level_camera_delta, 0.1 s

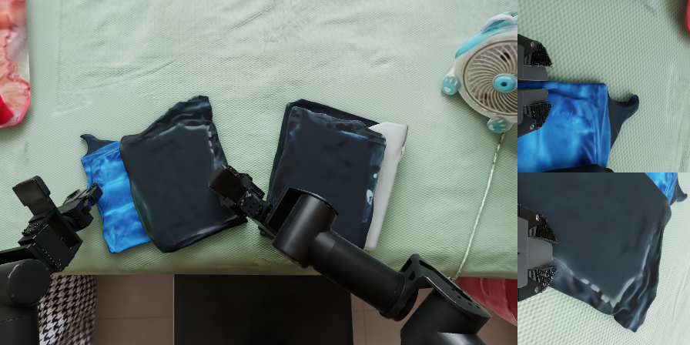R -114 840 80, -52 74 43, 65 0 76, 0. L -461 847 41, -17 85 50, 93 -3 36, 9. Camera 871, -1 99 11, 100 1 0

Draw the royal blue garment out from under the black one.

R504503499500500499500 L485494502501498504491
